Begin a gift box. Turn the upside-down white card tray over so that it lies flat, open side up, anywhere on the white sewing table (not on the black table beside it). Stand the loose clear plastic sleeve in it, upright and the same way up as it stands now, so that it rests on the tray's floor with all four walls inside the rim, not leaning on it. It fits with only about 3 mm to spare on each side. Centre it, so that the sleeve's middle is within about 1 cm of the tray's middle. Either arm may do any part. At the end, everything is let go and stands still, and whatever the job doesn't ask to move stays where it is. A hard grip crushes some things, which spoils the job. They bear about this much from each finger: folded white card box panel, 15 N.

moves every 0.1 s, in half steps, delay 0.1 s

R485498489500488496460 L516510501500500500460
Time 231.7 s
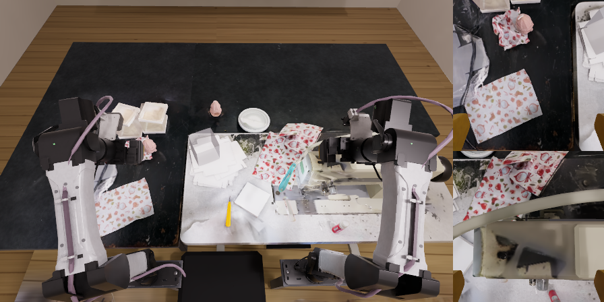C556 R583646350499587550600500503094 L428644347499588548600500501094

R470498476501476490460 L532520502500500500460
R447494455503456484460 L558532504502500500460
R432488440506442476460 L572534505506494500460
R417486427510426469463 L588544502506490500462
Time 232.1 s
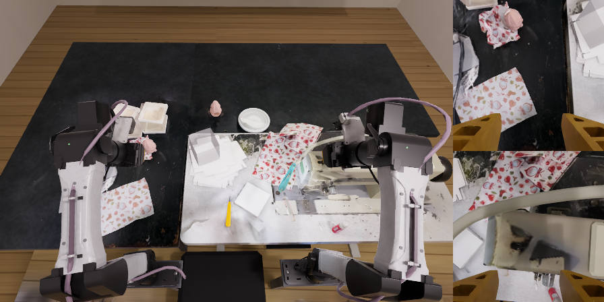C556 R577647346495587548599497516033 L435650348502589546600500495035

R411490419512418465482 L594554504504486500482
R411502419514414461500 L597560506500480494500
R411514421517414459500 L595562508497474490500
R424546435519416459500 L597562510485464477500
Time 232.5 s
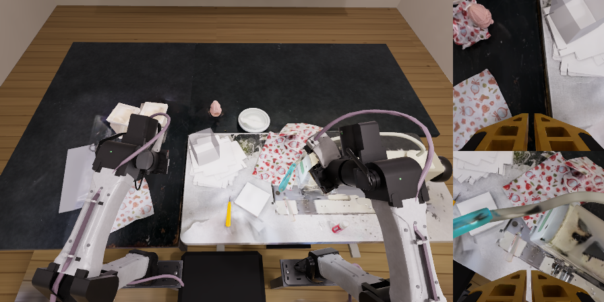C556 R560646332484586549579481558002 L454660348504589545600500492003

R437570452522420461500 L601570510470458466500
R460596476525420458500 L607572511461452458500
R475610492527420458500 L619566511459452452500
R490620501529414458500 L629558510457452451500
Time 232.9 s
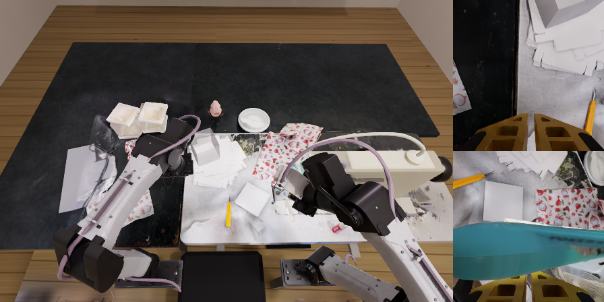C556 R549660325476584549541463583002 L469674349507596529599490509003

R494622504529408458500 L635548516457452451500
R494622506531404458500 L637546517455452453500
R490622507531400458500 L639548515453452457500
R488620505532400460500 L635554512449454461500
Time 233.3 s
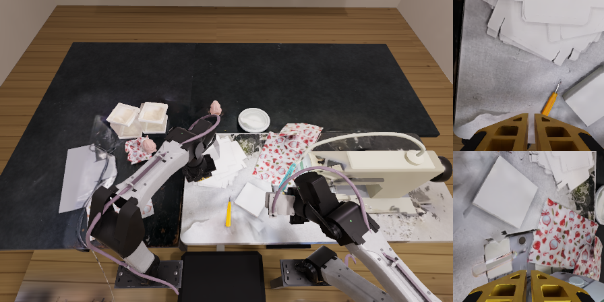C556 R548681328471580552498445583002 L487688351520598505592479535003

R486620503532400460500 L631556510450454463500
R484608501532408464500 L613556507452458467500
R482596501532414468500 L596554504454462473500
R482580501524432474500 L574546501460470476500
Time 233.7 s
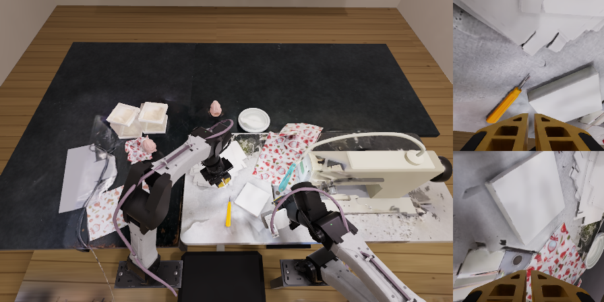C556 R546700332463577552454436562002 L502702352533593485580482558003

R484572499515448481500 L558542502467474480500
R486552499507466488500 L544528503479482483500
R490540499504480494500 L534520506489488487500
R494520498502490498500 L524508506495492490500
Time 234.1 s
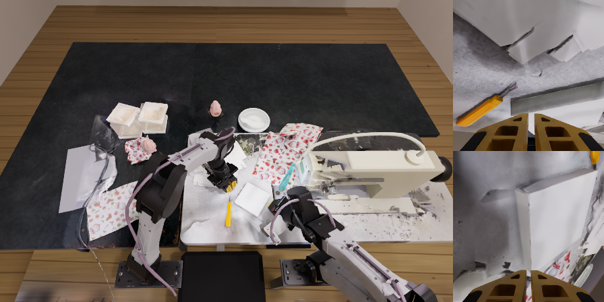C556 R544711333458577549436437544002 L508712351540588475572487568003

R496510498502494500500 L518504501496494494500
R496502498 L514504497494496496500
R496500498 L512504497494496496500
R496500498 L512504497496498496500
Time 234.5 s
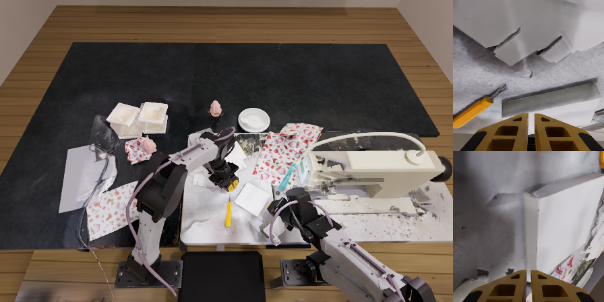C556 R544713333458577548435437543002 L509712352542587475571485569003

R496498500 L512502497496498496500
R496498500 L510502499
L508500499
L506498502
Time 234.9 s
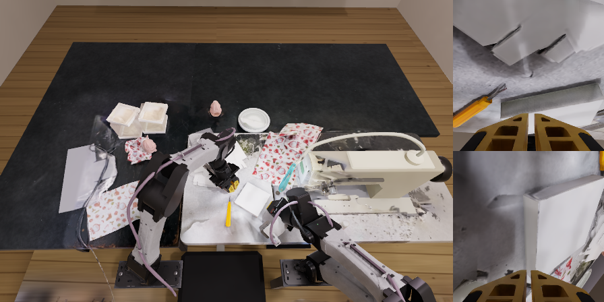C556 R543713333457577548434437542002 L510713351543586474570486570003

L504496504
L502496504
L502496504
L502496504
L502496504
L502496504
L502498504
L502498504
L500496504
L500498504
hold
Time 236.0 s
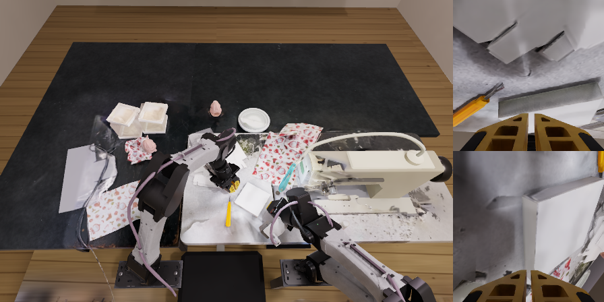C556 R543713333457576548434437541002 L511713351544586474570486570003

hold
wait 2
R507508510 L502500504500496500500
R511514521500504500500 L504502506500494500500
R511526513 L504514506500494500500
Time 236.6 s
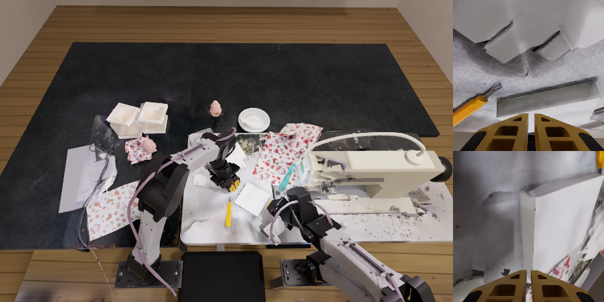C556 R544713335457576549435436541002 L511712352545586474569485571003

R504532500 L502522502
R501534492 L498528496
R500526494 L495530488494498504500
R498522494 L495532482492498504500
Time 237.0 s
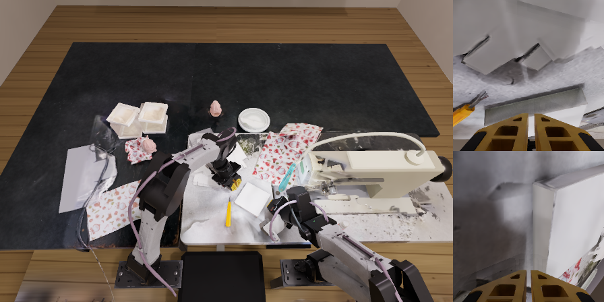C556 R544718336458576549435437543002 L512714354546586477568482571003

R498518496 L495530480492498504500
R496514496 L495528476492498504500
R494512496 L494528474492498504500
R492508499 L494524472490498507500
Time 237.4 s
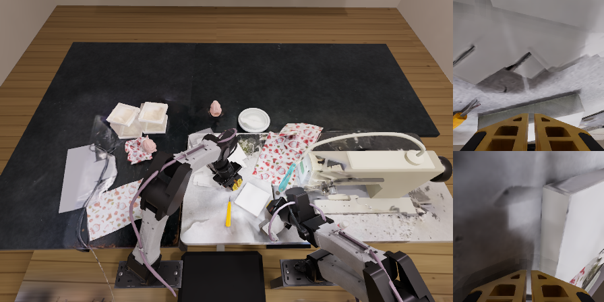C556 R544720337458576549435437543002 L513715355547586479567481571003

R492506501 L496522470490498507500
R494504498 L494520472490498507500
R496502500 L491520477492498506500
L487520479492498504500
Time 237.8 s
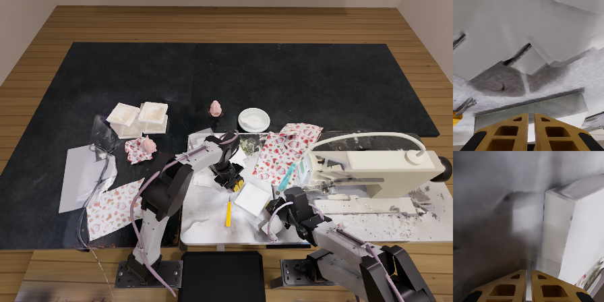C556 R543721337458577548435437542002 L515716354547586478567482572003

L487520479492500504500
L487520479492500506500
L487520479492500504500
L489516483494500504500
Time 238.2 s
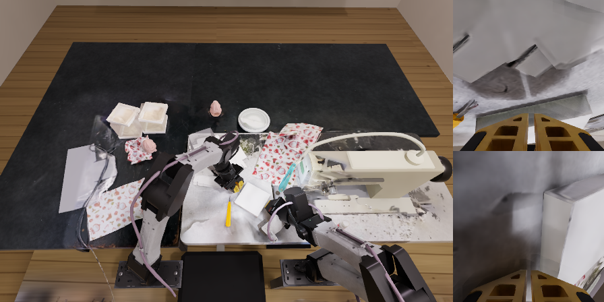C556 R543721337458577548435437542002 L514717353546586477567483572003

L493510488
L498504496
hold
hold
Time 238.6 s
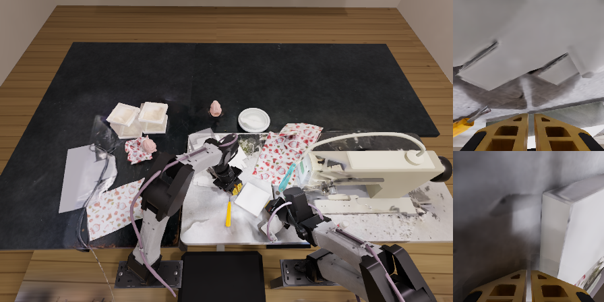C556 R543721337458577548435437543002 L513718351545586476568485572003

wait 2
R494496504 L506500498
R490494507 L512500493
R485492511 L519496487498500498500
R483492515 L523492483496502494500
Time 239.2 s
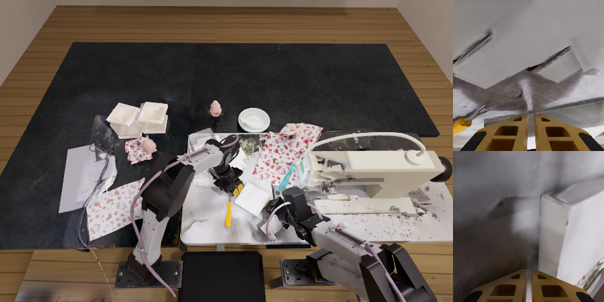C556 R542721337458577548434438543001 L514719350545586475568485572003

R485494515 L523490485494502492500
R485490515 L525486484493502488500
R485488515502500502505 L527486482493504486500
R483486515502500504505 L527486482493504486500
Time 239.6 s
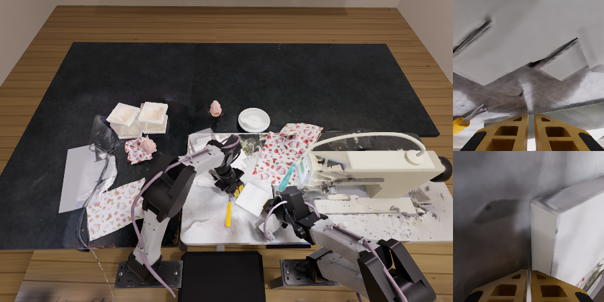C556 R542721337460578548434439544001 L515719350544587476567486573003

R481478515504496508505 L527486480493504486500
R477468515507494512505 L527484478491504487500
R477462515507492514505 L527484478491506487500
R477460513507492514505 L529484478491506487500
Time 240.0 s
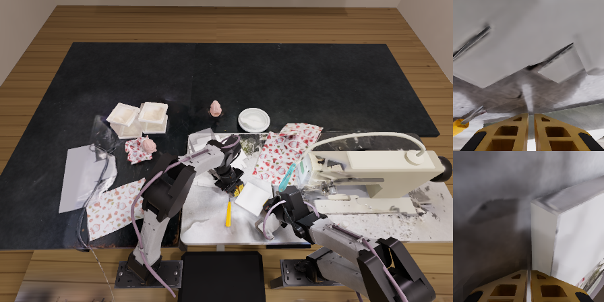C556 R541721338460578548434439544001 L515719350544587476567486573003

R477448513509492517505 L529484478491506487500
R475438518511494519500 L527486480491506487500
R471426522515494521505 L525486482493504488500
R470418526516494525505 L521488487495504488500
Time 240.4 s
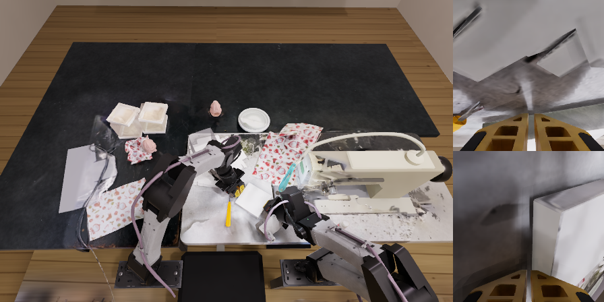C556 R542720336459579547434439545002 L516719350545586475567486573003

R466414530518496527508 L517488489495504490500
R462410534520496529508 L515490491498502494500
R458408537522496531511 L515490491498502494500
R452406541524494533508 L515490491498502494500
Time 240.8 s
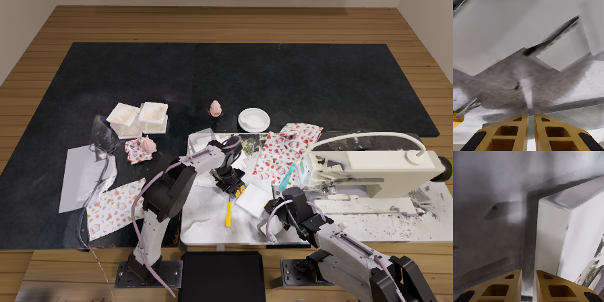C556 R542718335458578547436438545010 L516719349546585474567486573003

R448406541522494531510 L517490489498502492500
R446408541522492531507 L519490487496502492500
R442406542522492529508 L521488485496502492500
R440408542520490527505 L525488484495504490500
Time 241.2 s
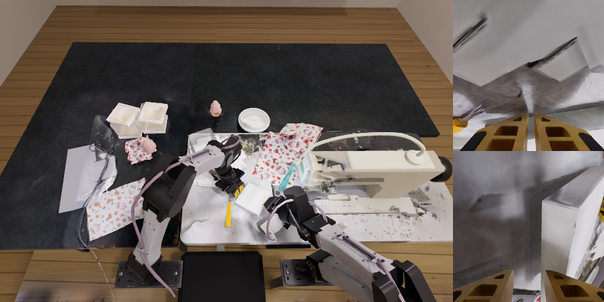C556 R542716336458576549439436547022 L515719350544587476567486573003

R437400546524490529517 L521490487496504492500
R433396546526488530515 L521490487498504492500
R433398542526486530508 L523490485495504490500
R436416526520482529500 L527488480495506490500
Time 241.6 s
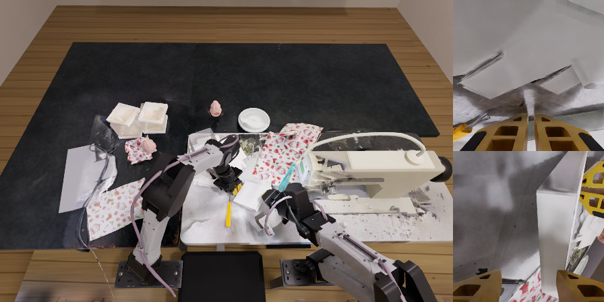C556 R540709342456570557444429543039 L513719352543588478566487574003

R452452505507484520514 L523490483496506492500
R470476498501490514514 L502496500
R476478502503492510506 L483502519504496504500
R478472505505494512500 L474506528508496507500
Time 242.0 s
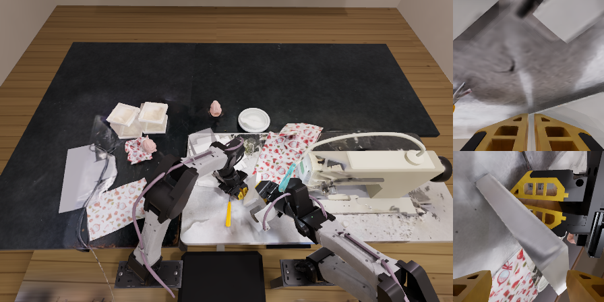C556 R533702344447562558448422535053 L519718347547583471568486572003

R480470507505496510500 L472508530509496509500
R482472507505496510500 L470508530509496509500
R487474509504496508500 L472508532511494509500
R487472509506496508500 L472508532511494509500
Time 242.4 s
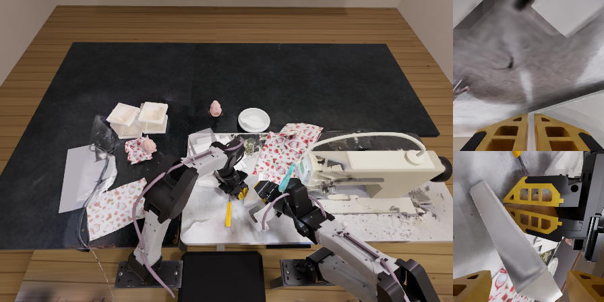C556 R532702344446561558449421535053 L519718346548583471568485572003

R489472509506496508500 L470508530509494511500
R489472509506496508500 L470508530509494511500
R491474509506498506500 L474508528511496509500
R492480506504498504500 L478506525509496509500
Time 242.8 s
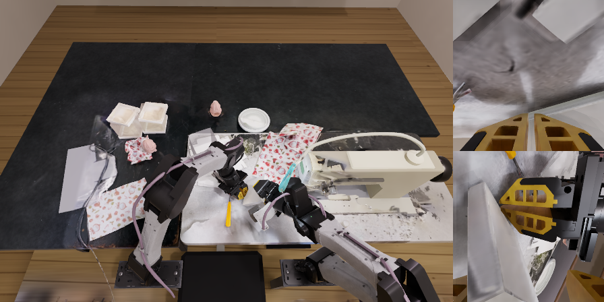C556 R531700344444560558450420534053 L518718347547583472568486572003

R496488504 L483504517506498508500
R498494502 L493502510504500504500
L498500506
L502498504
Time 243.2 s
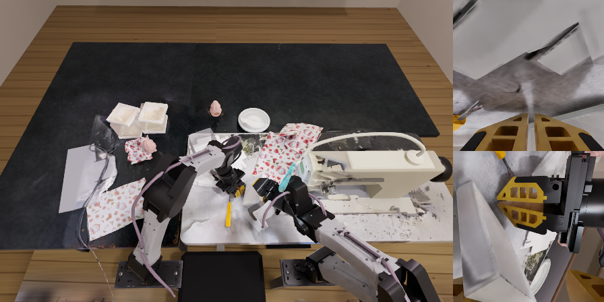C556 R530699345443558558451419533053 L516719349545586475568486572003

L502496504
L502496504
L502496502
hold
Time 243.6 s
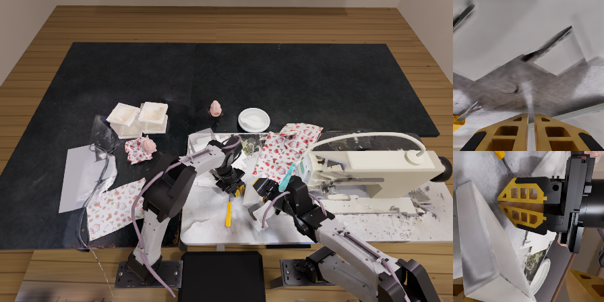C556 R530699345443558558451419533053 L516719350545586475568485572003

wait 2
R498504502493500490500 L496476502
R496510504487500481500 L491450509
R498518504484502471489 L476416526512504505500
R504528502482502467489 L465386542527510510500
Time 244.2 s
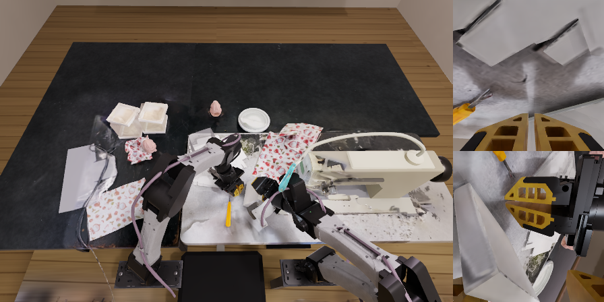C556 R530698345445563555448423536050 L514716350543586473568490573003

R512530499486502469482 L448368561541516517500
R518528499490502475487 L439356576553520521500
R518524497495502482489 L417376589556522525537
R514520495497500486494 L400400594554524531537
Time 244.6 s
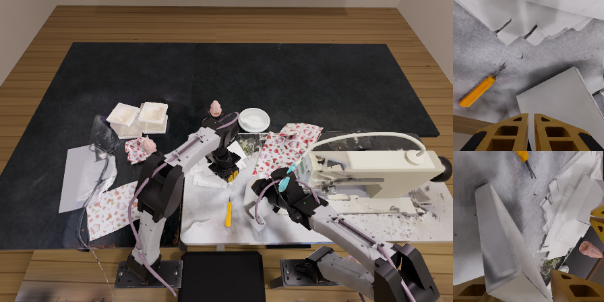C556 R530701345454574549439433543029 L507697358533593482574487566012

R514520493499500490487 L384432599548526537519
R515522491498498492489 L376452604547526539500
R515524489496500492494 L374476604543528543500
R515526485495500490500 L374496598535526548500
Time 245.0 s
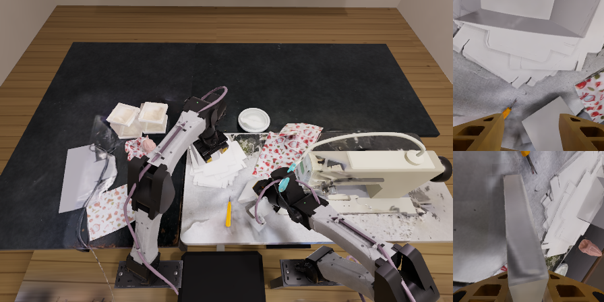C556 R531701345455573551438433541017 L491684373519598504581482555040

R513520483494498492500 L387506585527524546500
R513514485494500492500 L399504576525522543500
R513506487496500492500 L428506561520520533500
R509498491496500494500 L449510543516516527500
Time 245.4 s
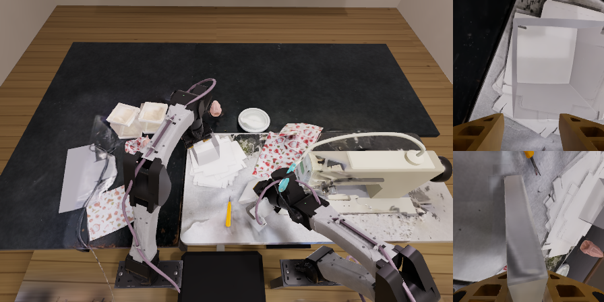C556 R531701344455574550437434542017 L474685386501599516589492545040

R508498496498500494500 L472510526511510519500
R506500498 L483510511505506514500
R506504498 L486514499499504510500
R506504498 L490514497499502508500
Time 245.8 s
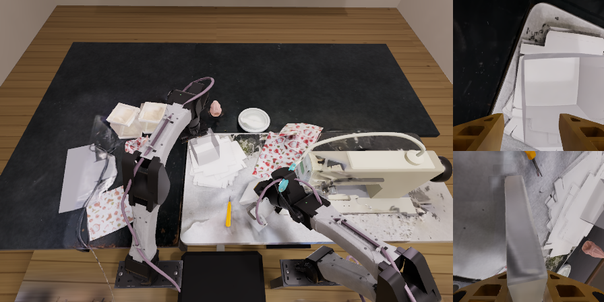C556 R532700344456575549437435543017 L471684390496597523592495540040

R506506498 L490514497498500506500
R506504498 L492514497498500506500
R506504500 L492512497
R506502500 L496506496
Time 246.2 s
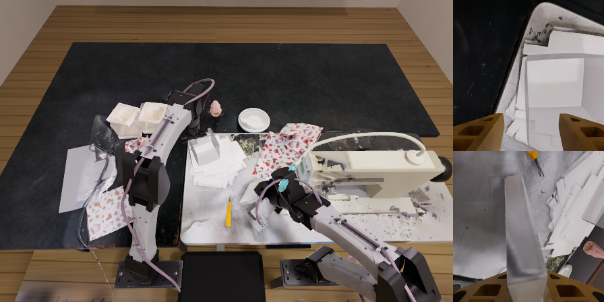C556 R532700344457576548436436543017 L470686390494597522592497539040

L498502498
hold
L500494500
L502494500
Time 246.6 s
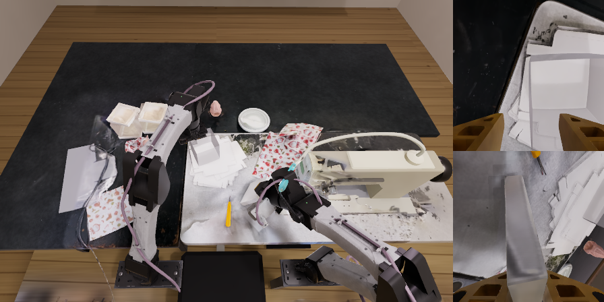C556 R533700344457576549436437543017 L469687390492597521592499539040

L502494500
L502494500
L502494500
L502494500
L502494500
L500496500
L500496500
L502496500
L502496500
L500496500
L500496500
L500496500
L500496500
R499502492 L504502494500496500500
R501502484 L507508488500494498500
R504500470496504504500 L507524488
R505502454492510506500 L503536492
R506504443485524515500 L504546494
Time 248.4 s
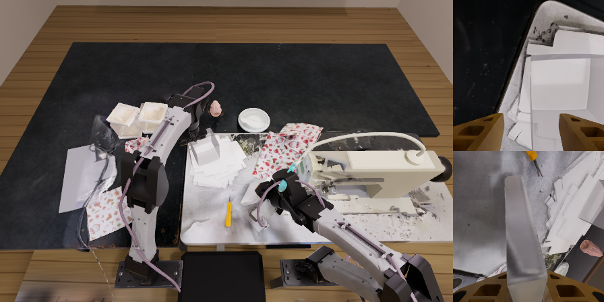C556 R532698341456575550436435541017 L469688390493597523592497540040

R508508439475536522500 L503548492
R511504447464556534500 L503540492
R511502453455572543500 L503530492
R512500463443592554500 L506518494500496500495
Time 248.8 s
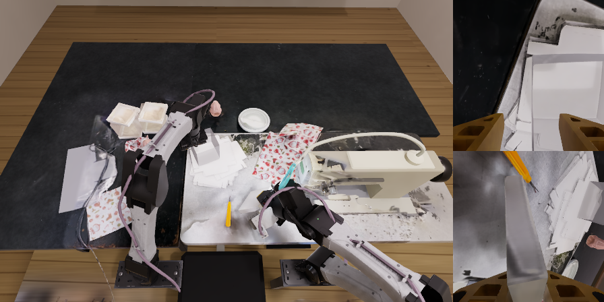C556 R533695332454574549452433556017 L469696389492597522591498540040

R508498471436604562500 L506512496500496500495
R505494484432614570500 L506504496500498500494
R501488490431620574500 L506502496500498500494
R500488496429624577500 L506502496500498500494
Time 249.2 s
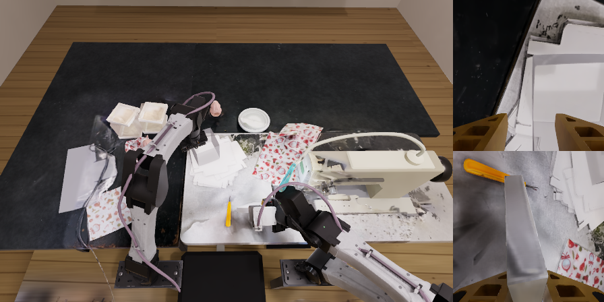C556 R534695326456576548504448586017 L469697389492597522591498541033

R498486498429624579500 L506502496500498500494
R496486502431626578500 L506502496500498500494
R496490502431626578500 L506502496500498500494
R494498506431626578500 L504500498500498500494
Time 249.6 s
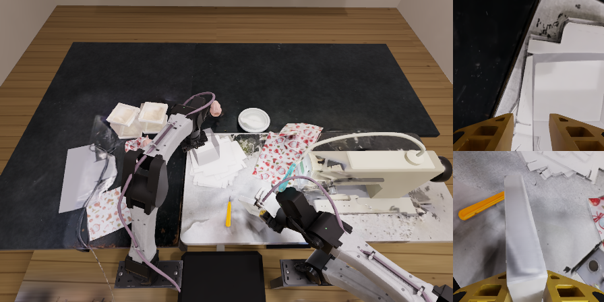C556 R534695323458578547565490575017 L469698389492597522591498541024

R496502506431626578500 L502500500500498500494
R496512506431624578500 L500500500500500500494
R498522506431622576500 L498500500500500500494
R500536504430616572500 L500500500500500500494
